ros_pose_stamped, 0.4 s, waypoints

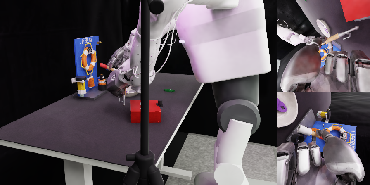R 542 -39 128, 16 83 -54, -51 53 67, 9, tips -44 -87 190, -44 -106 193, -28 -78 95, -8 -81 90, 11 -88 80. L 379 165 92, 4 -80 -60, 90 28 -32, 11, tips -45 89 186, -45 110 188, -28 84 91, -7 86 85, 10 93 75. Camera -27 1183 391, 30 -91 -28, -95 -31 0
right_pose: {position: {x: 0.5421, y: -0.0392, z: 0.1278}, orientation: {x: -0.200, y: 0.853, z: 0.440, w: 0.197}}
right_gripper: {position: 0.0092}
right_thumb: {thumb_x: -0.0443, thumb_y: -0.0869, thumb_z: 0.1905}
right_index: {index_x: -0.0444, index_y: -0.1059, index_z: 0.1926}
right_middle: {middle_x: -0.0282, middle_y: -0.0782, middle_z: 0.0953}
right_ring: {ring_x: -0.0079, ring_y: -0.0807, ring_z: 0.0899}
right_little: {little_x: 0.0110, little_y: -0.0884, little_z: 0.0803}
left_pose: {position: {x: 0.3790, y: 0.1650, z: 0.0924}, orientation: {x: 0.470, y: 0.759, z: -0.371, w: 0.254}}
left_gripper: {position: 0.0114}
left_thumb: {thumb_x: -0.0446, thumb_y: 0.0887, thumb_z: 0.1863}
left_index: {index_x: -0.0449, index_y: 0.1100, index_z: 0.1881}
left_middle: {middle_x: -0.0285, middle_y: 0.0839, middle_z: 0.0909}
left_ring: {ring_x: -0.0072, ring_y: 0.0860, ring_z: 0.0853}
left_little: {little_x: 0.0104, little_y: 0.0931, little_z: 0.0747}

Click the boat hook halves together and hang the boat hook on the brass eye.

right_pose: {position: {x: 0.5260, y: 0.0429, z: 0.1572}, orientation: {x: -0.132, y: 0.821, z: 0.511, w: 0.217}}
right_gripper: {position: 0.0000}
right_thumb: {thumb_x: -0.0445, thumb_y: -0.0865, thumb_z: 0.1907}
right_index: {index_x: -0.0443, index_y: -0.1058, index_z: 0.1925}
left_pose: {position: {x: 0.3811, y: 0.0963, z: 0.0995}, orientation: {x: 0.261, y: 0.800, z: -0.494, w: 0.218}}
left_gripper: {position: 0.0000}
left_thumb: {thumb_x: -0.0448, thumb_y: 0.0884, thumb_z: 0.1865}
left_middle: {middle_x: -0.0284, middle_y: 0.0838, middle_z: 0.0910}
